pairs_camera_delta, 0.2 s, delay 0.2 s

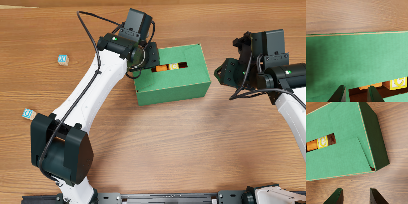R 193 -79 722, -35 -14 93, 91 19 37, 22. L -11 -130 795, 28 -6 96, 95 -16 -28, 19. Camera 882, -1 -33 -94

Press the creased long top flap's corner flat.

R: position x=+34 y=+26 z=+9 rotation rx=+3.4 ry=+4.3 rz=-9.1 grip=+12 | L: position x=-51 y=+29 z=-21 rotation rx=+4.8 ry=-0.8 rz=+7.0 grip=+11
